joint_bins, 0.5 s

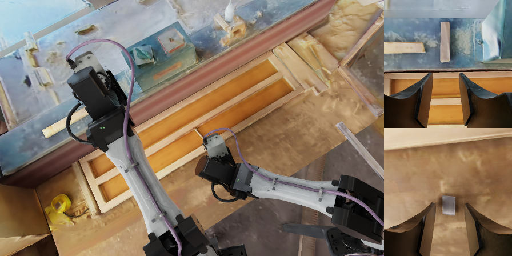R joints 59 124 87 -27 23 39, 288 152 21, 54 13 -83, 25 -97 1, 40. L joints 22 110 114 -39 2 1, 495 424 282, 77 28 -58, 34 -94 0, 38. Camera 135 205 899, 34 1 -94, -18 -98 -8

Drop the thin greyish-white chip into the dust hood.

128 128 128 128 128 128 106 128 128 128 128 128 128 113
